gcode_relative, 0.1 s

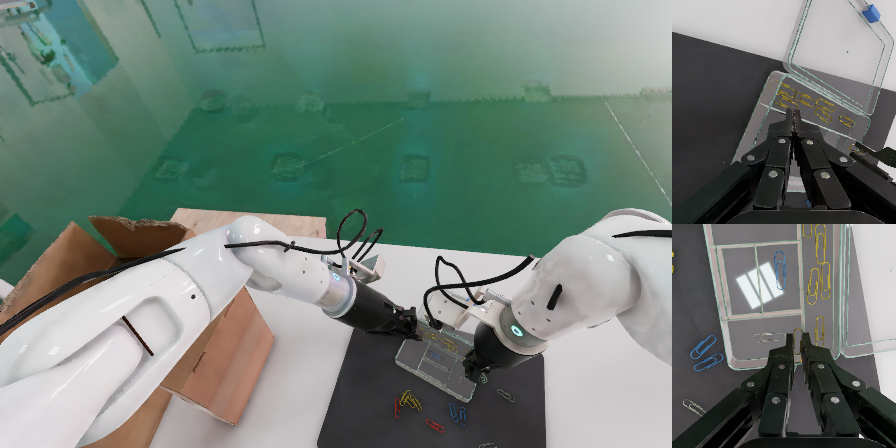R 475 -87 46, 12 10 -99, 93 -36 8, 7. L 510 12 36, 19 -54 -82, 18 -80 57, 0. Camera 225 20 713, 60 25 -76, 26 -96 -12

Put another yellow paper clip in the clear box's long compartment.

T1 G91 G1 X4.1 Y-2.1 Z-1.3 A-0.2 B-0.6 C1.6 S0.0
